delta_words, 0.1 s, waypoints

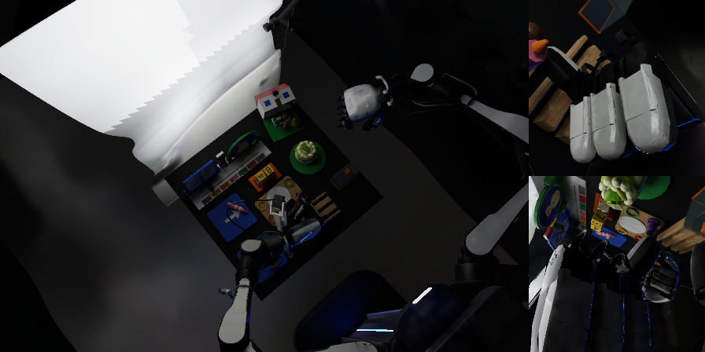R 266 1231 505, -3 79 -62, 100 0 -5, 25, tips 40 97 67, 43 46 72, 23 74 5, 38 72 -9, 49 71 -26. L 92 1326 308, -8 74 66, 100 8 4, 11, tips 35 -91 72, 34 -52 73, 17 -76 7, 31 -76 -4, 42 -79 -24. Camera 1392, 0 96 28, 100 0 0

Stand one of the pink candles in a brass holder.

R near 1 tipaway 0 open 3t500499500i500500500 L right 1 down 1 away 2 tipright 1 close 11t500500500
